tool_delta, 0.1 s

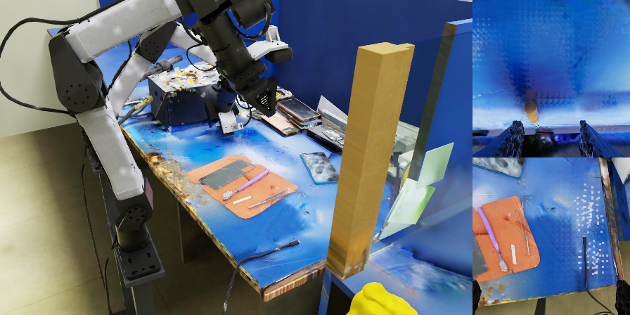R 44 298 743, 45 87 19, 39 0 -92, 94. L -71 583 1260, -29 85 44, -87 -4 -49, 40. Camera 606, 0 50 87, 100 0 0

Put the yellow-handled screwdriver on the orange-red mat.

L504488510503501498499
